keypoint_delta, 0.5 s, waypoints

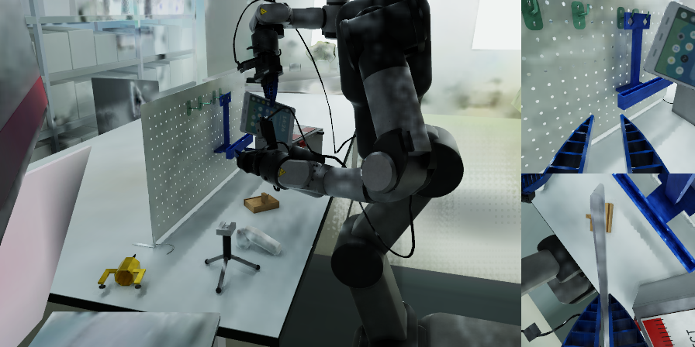R 36 283 1458, 8 91 -40, -54 38 76, 7. L -54 376 1217, -55 0 83, 83 0 55, 29. Camera 575, 0 34 94, 100 0 0

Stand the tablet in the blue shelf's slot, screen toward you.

R452467429491532623485511602 L500500500504500503496500498
